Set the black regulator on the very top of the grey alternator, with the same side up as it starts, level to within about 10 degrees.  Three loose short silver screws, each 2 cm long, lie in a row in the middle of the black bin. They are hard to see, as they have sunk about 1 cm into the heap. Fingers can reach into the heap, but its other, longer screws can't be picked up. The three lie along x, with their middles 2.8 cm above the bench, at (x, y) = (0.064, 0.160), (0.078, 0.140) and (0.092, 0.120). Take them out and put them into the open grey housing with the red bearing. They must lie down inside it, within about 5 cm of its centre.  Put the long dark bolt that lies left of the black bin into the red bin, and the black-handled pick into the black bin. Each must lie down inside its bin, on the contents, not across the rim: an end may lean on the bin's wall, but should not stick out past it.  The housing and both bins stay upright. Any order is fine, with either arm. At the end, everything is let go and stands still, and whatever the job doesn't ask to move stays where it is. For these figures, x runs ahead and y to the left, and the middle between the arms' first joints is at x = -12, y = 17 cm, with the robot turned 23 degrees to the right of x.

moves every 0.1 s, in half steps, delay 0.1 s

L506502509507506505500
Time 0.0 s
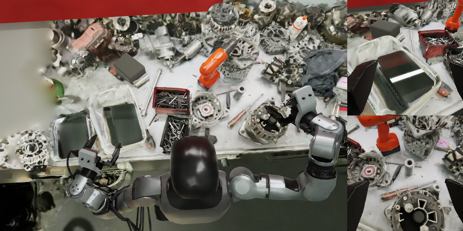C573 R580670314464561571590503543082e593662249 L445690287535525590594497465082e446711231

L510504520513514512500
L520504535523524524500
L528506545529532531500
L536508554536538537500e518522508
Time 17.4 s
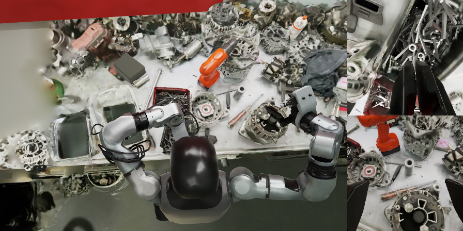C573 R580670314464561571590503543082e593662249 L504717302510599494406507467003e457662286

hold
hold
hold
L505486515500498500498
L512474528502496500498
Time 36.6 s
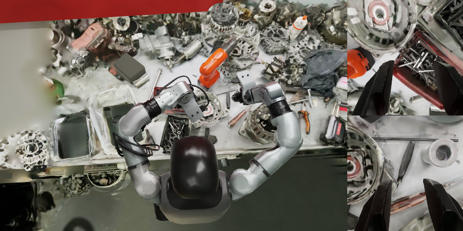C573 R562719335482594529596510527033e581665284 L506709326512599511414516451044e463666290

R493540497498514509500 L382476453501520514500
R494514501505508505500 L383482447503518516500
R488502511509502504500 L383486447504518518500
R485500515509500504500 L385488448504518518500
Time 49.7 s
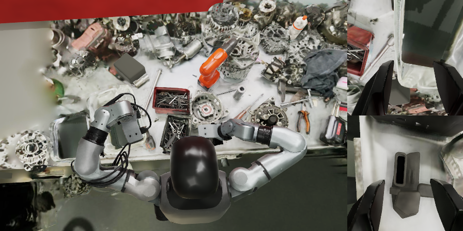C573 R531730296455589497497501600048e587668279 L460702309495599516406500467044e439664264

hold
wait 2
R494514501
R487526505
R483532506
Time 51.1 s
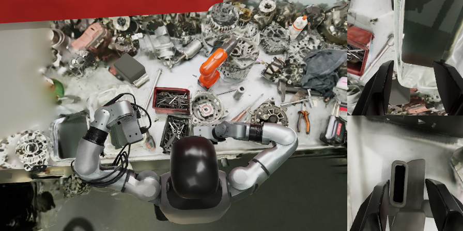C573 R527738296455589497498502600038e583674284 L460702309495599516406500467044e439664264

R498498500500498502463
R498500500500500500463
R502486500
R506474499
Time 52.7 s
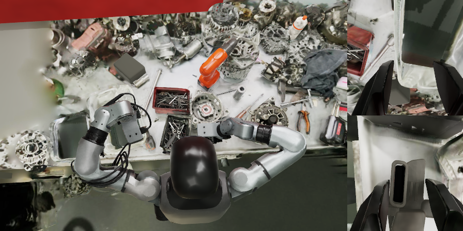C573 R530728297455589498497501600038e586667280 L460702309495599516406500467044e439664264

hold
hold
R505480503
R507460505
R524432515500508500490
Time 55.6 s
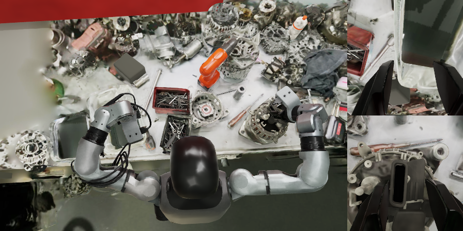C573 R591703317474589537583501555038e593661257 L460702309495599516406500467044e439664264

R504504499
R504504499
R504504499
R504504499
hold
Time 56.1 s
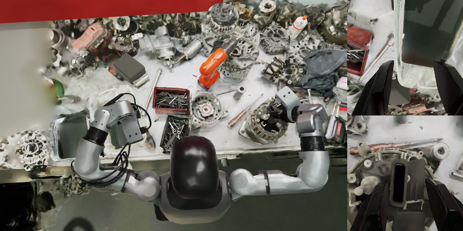C573 R591703317474589537583501556038e593661257 L460702309495599516406500467044e439664264

hold
hold
hold
R502502500500500498514
R502500500500500498512
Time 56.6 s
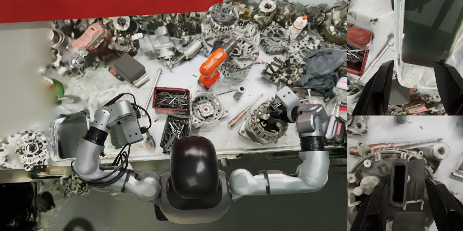C573 R592703317474589537583501556038e593661257 L460702309495599516406500467044e439664264

R500500500498500500510
hold
hold
hold
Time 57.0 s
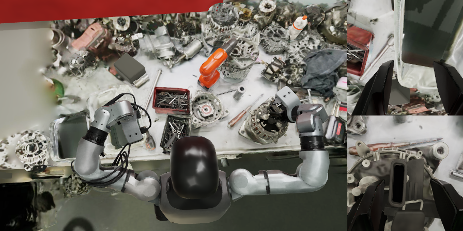C573 R592703317474589537583501555049e593661258 L460702309495599516406500467044e439664264

R505484493
R508468488
R507442486509500504500
R503426487516500507500
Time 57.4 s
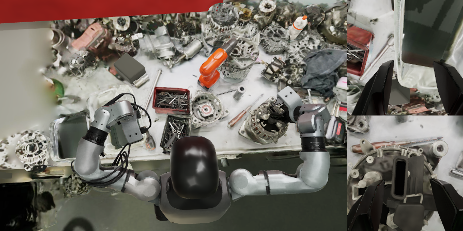C573 R592699315473589537583501556049e593661256 L460702309495599516406500467044e439664264

R494418491525500513500
R485416497528500519500
R485434499524500517500
R486452501519500514500
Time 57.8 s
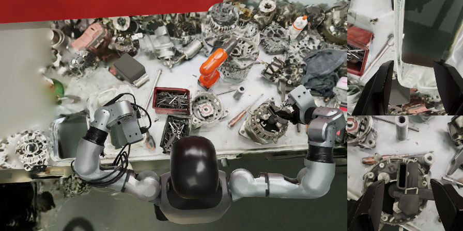C573 R592685314467580551583499555049e593661252 L460702309495599516406500467044e439664264

R490476500510498508500
R492488500505498505500
R496496499
R496496499
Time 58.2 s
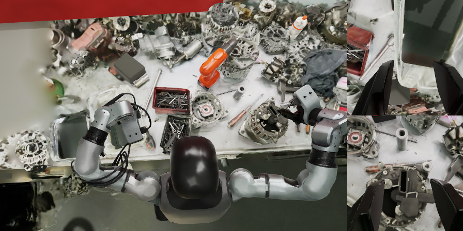C573 R591682314465576554584499555049e593661251 L460702309495599516406500467044e439664264

R494498501
R494498501
hold
hold
hold
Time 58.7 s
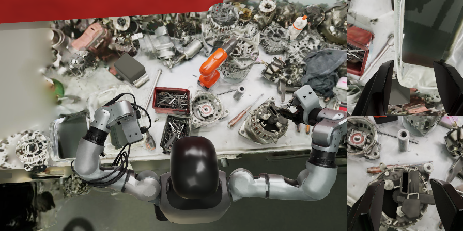C573 R590682314464576554583500555049e593661251 L460702309495599516406500467044e439664264

hold
hold
hold
hold
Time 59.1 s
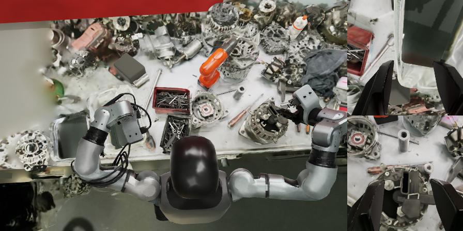C573 R590682314464576554583500555049e593661251 L460702309495599516406500467044e439664264

hold
hold
hold
hold
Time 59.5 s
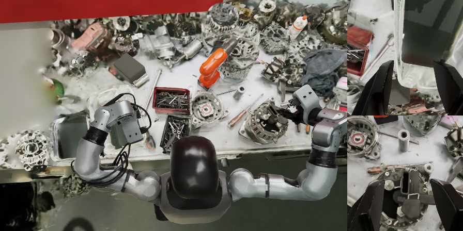C573 R590682314464576554583500555049e593661251 L460702309495599516406500467044e439664264

hold
hold
hold
hold
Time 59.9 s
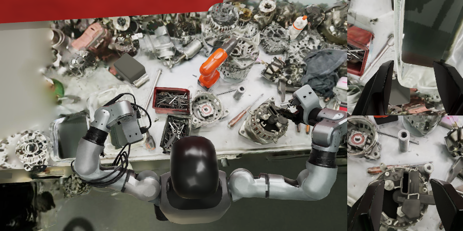C573 R590682314464576554583500555049e593661251 L460702309495599516406500467044e439664264

done
